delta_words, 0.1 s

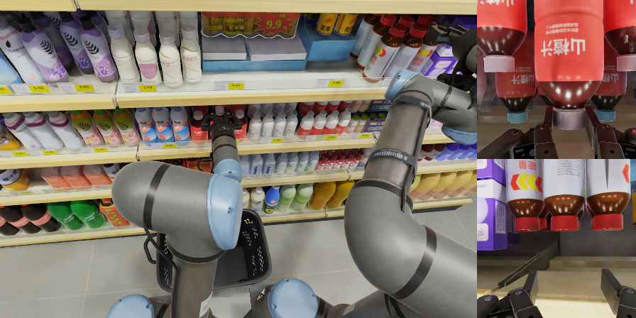R 566 375 694, 6 25 97, -100 0 6, 63. L -14 726 693, -11 20 97, -99 0 -11, 32. Camera 619, 6 82 56, 100 -7 0

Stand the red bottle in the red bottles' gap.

R right 0 tipaway 0 L left 1 down 3 away 15 tipaway 0 close 32
